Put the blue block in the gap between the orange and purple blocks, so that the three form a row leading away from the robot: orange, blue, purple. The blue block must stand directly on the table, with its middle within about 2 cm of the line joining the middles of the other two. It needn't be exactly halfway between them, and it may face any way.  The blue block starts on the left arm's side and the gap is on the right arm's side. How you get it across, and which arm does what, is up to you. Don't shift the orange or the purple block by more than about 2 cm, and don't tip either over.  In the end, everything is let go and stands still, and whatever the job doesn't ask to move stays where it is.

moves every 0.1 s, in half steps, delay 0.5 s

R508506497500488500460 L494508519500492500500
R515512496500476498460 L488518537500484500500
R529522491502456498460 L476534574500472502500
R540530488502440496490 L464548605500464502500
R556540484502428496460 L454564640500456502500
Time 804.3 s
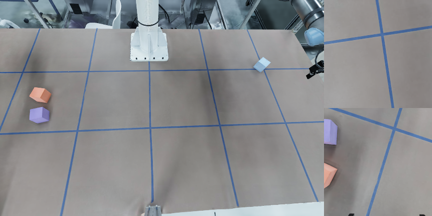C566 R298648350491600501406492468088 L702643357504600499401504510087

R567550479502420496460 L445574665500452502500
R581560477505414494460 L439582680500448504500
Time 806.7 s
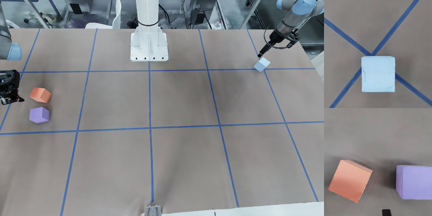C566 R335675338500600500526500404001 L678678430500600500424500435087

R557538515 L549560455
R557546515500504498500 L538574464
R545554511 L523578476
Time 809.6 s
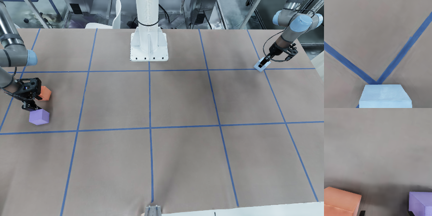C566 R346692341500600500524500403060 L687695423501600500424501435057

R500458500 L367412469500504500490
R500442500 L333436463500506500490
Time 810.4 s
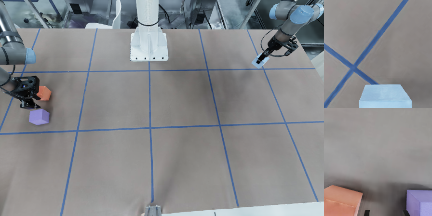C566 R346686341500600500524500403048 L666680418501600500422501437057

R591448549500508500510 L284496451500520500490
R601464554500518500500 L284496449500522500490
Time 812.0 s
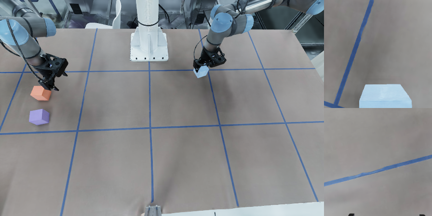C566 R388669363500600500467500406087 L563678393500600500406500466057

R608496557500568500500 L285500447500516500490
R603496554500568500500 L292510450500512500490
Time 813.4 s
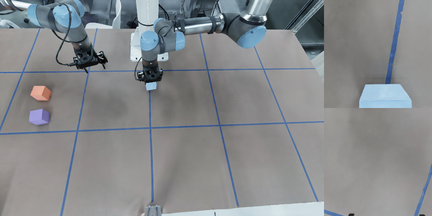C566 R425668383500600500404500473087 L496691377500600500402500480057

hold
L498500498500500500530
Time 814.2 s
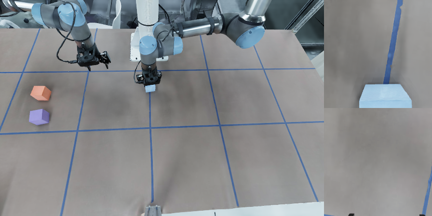C566 R427667383500600500402500480087 L495694377500600500402500480059

R540508503 L561360499
R578514503 L607376500
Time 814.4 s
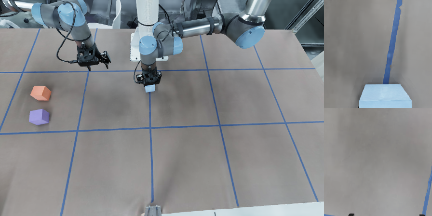C566 R427667383500600500402500480087 L495693377500600500402500480082

R610520504 L649402503
R648526505 L677432504
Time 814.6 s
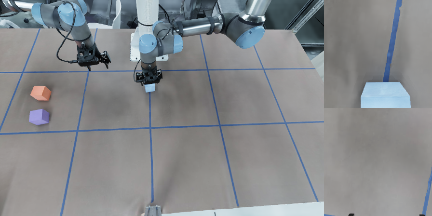C566 R427667383500600500402500480087 L495688377500600500402500480087

R676530506 L695454506
R697534506 L703470507
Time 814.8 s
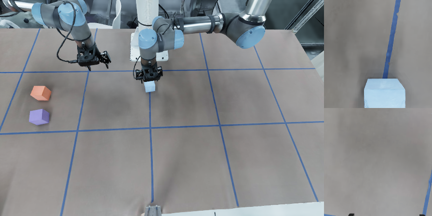C566 R428667384500600500402500480087 L496682377500600500402500480087

R706534507 L708480508
R708534508 L703484507
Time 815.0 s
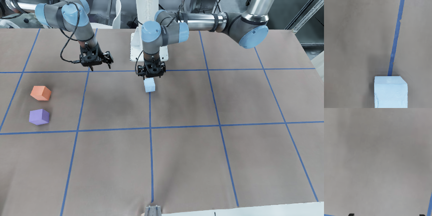C566 R433668384500600500402500480087 L503674377500600500402500480087

R706534507 L699486507
R688530507 L681488504
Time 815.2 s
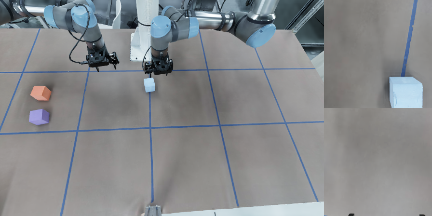C566 R443670384500600500402500480087 L514671378500600500402500480087

R672528508 L663490504
R640522506 L633492503
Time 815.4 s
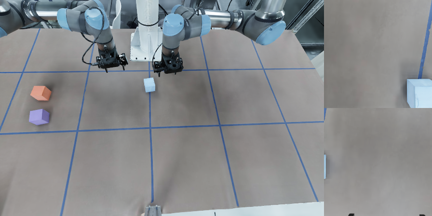C566 R458672384500600500402500480087 L529669378500600500402500480087

R614518505 L608492504
R578512503 L574494502
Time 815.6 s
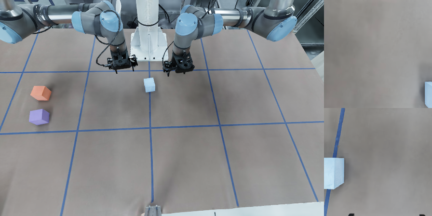C566 R467674385500600500402500480087 L538669379500600500402500480087

R548508501 L548494501
R526506501 L526496501
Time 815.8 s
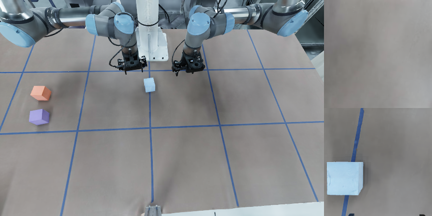C566 R481676385500600500402500480087 L551668379500600500402500480087

R514504500 L514496500
R506502499 L508496499
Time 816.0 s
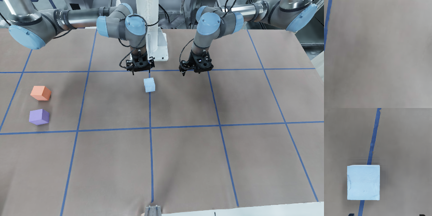C566 R487677385500600500402500480087 L556668379500600500402500480087

R504502500 L504498498
L504498498
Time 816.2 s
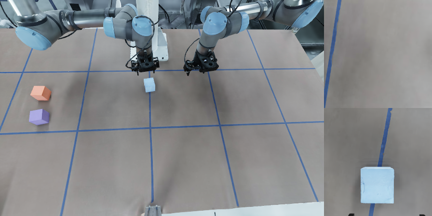C566 R491678386500600500402500480087 L561668379500600500402500480087

hold
R504510484
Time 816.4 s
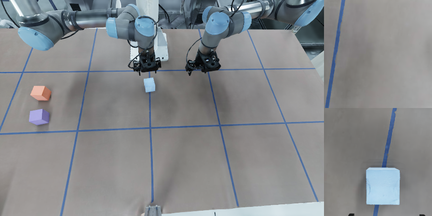C566 R493678386500600500402500480087 L562668379500600500402500480087

R508518469
R510534451
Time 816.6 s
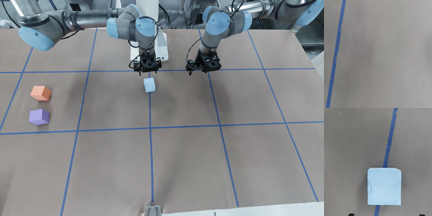C566 R493678386500600500402500480087 L562667379500600500402500480087

R511548437
R510562445
R507572457
R505572472
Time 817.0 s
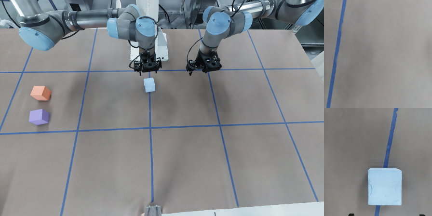C566 R493679385499600500402500480087 L562667379500600500402500480087

R502568482
R501558490
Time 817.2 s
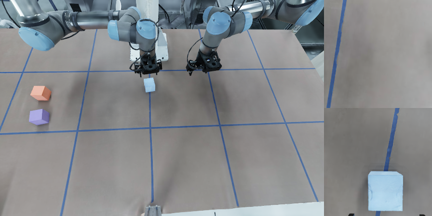C566 R494682381499600500402500480087 L562667379500600500402500480087

R499548494
R498534498500502500460
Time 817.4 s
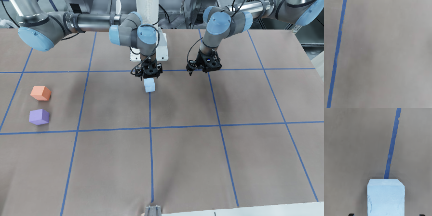C566 R495685379499600500402500480087 L562667379500600500402500480087

R498520500500500500460
R498512500500500500460
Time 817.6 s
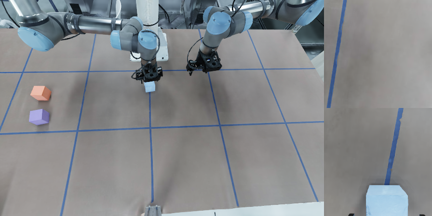C566 R495689378499600500402500480087 L562667379500600500402500480087

R496508500
R496504500500500500460
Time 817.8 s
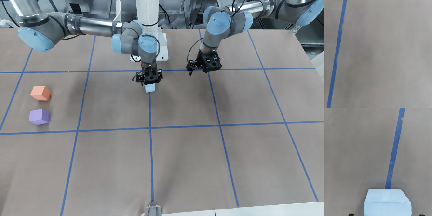C566 R495692377500600500402500480087 L562667379500600500402500480087

R496504500500500500460
R496504500500500500460
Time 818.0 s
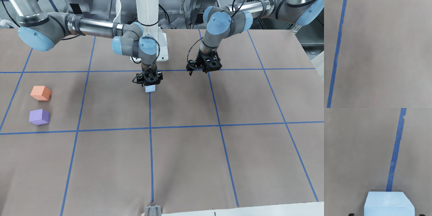C566 R495694377500600500402500480087 L562667379500600500402500480087

R496504500500500500460
R498502500500500500460
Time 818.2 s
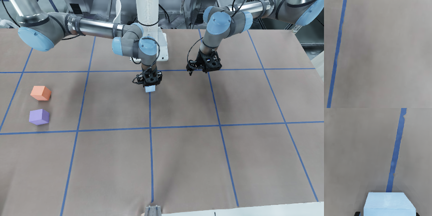C566 R495694377500600500402500480059 L562667379500600500402500480087

hold
hold
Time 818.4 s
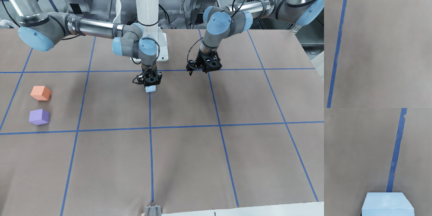C566 R495695377500600500402500480057 L562667379500600500402500480087

hold
hold
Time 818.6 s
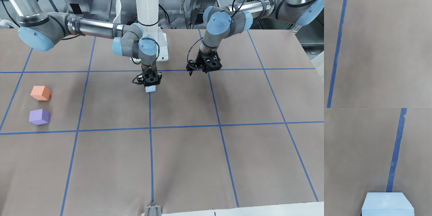C566 R495695377500600500402500480057 L562667379500600500402500480087

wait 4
R498482500
R498460500
R478422496
R461388490
R412382476
R371388467
R334414459
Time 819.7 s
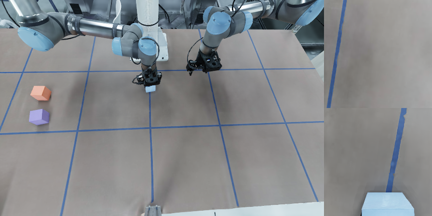C566 R495693377500600500402500480057 L562667379500600500402500480087

R308438452
R294460450
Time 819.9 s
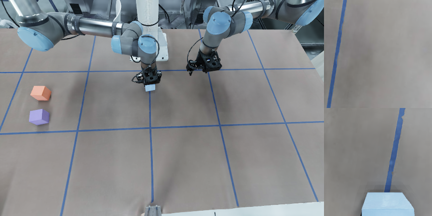C566 R494689377500600500402500480057 L562667379500600500402500480087

R287476448
R282486449
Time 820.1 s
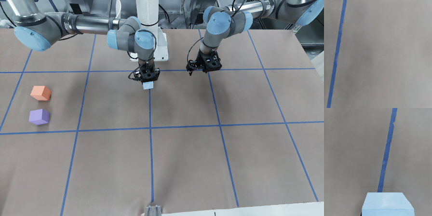C566 R488682376500600500402500480057 L562667379500600500402500480087

R282490449
R280492449
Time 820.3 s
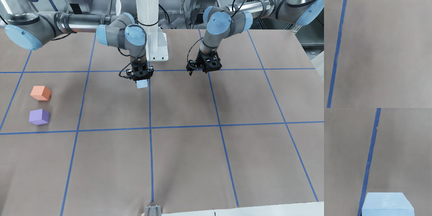C566 R478677373500600500402500480057 L562667379500600500402500480087

R280494449
R281494447
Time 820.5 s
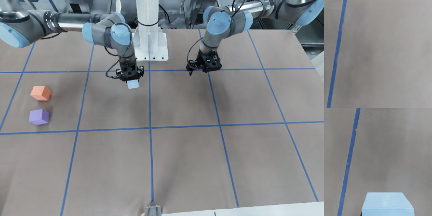C566 R462675369500600500402500480057 L562667379500600500402500480087

R281494447
R283494447
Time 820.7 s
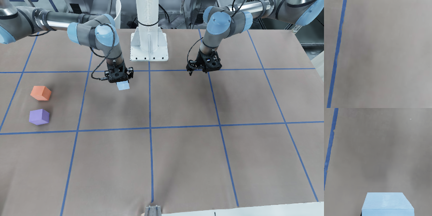C566 R449675366500600500402500480057 L562667379500600500402500480087

R282494449
R282494449
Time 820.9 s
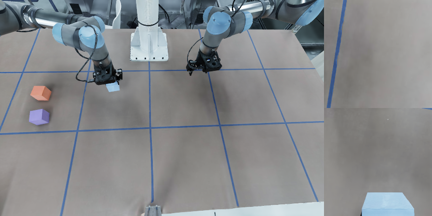C566 R439675364500600500402500480057 L562667379500600500402500480087

R280496449
R278498449
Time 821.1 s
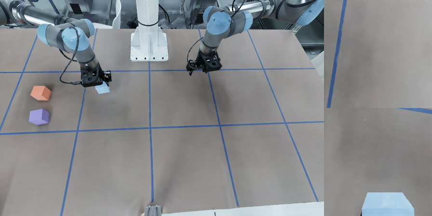C566 R425675360500600500402500480057 L562667379500600500402500480087

R278498449
R282498449
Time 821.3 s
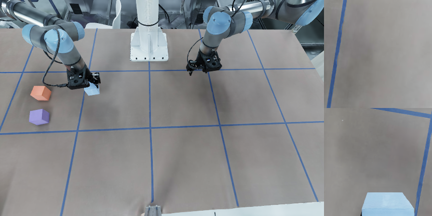C566 R412675357500600500402500480057 L562667379500600500402500480087

R286498451
R304498456
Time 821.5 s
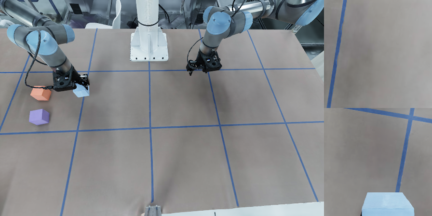C566 R396674353500600500402500480057 L562667379500600500402500480087

R321498460
R353498467
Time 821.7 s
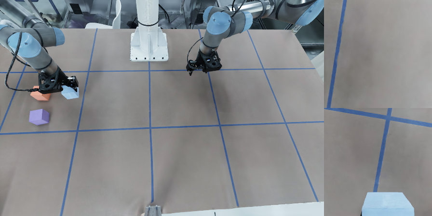C566 R386674351500600500402500480057 L562667379500600500402500480087

R380498472
R420498481
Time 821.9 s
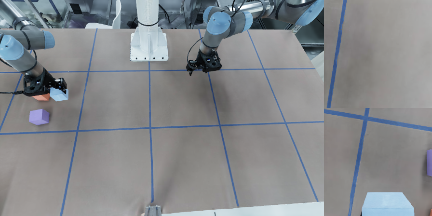C566 R373674348500600500402500480057 L562667379500600500402500480087

R449498486
R473498493
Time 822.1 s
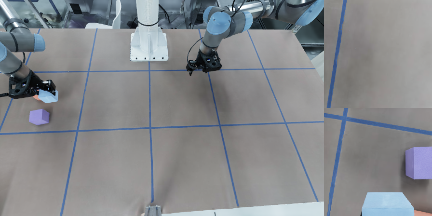C566 R358674344500600500402500480057 L562667379500600500402500480087

R487498494
R494498497
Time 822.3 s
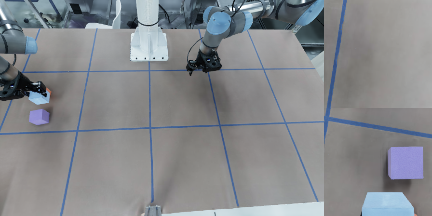C566 R351674343500600500402500480057 L562667379500600500402500480087

hold
hold
